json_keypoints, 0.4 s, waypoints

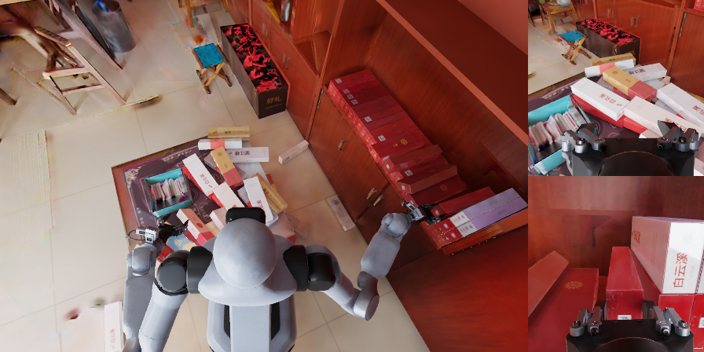R 304 -879 162, 29 -93 -22, -95 -31 4, 47. L 298 322 130, 78 -24 -58, -28 -96 2, 90. Camera -168 -24 1360, 48 -3 -88, -2 -100 2
{"right": {"points": [269.2, -767.1, 188.9, 336.1, -868.5, 160.9, 272.4, -889.0, 163.3]}, "left": {"points": [205.0, 350.9, 200.2, 282.9, 269.6, 131.3, 313.7, 375.0, 129.2]}}

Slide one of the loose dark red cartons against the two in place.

{"right": {"points": [268.4, -769.9, 185.4, 328.1, -873.2, 156.8, 279.1, -889.1, 158.1]}}
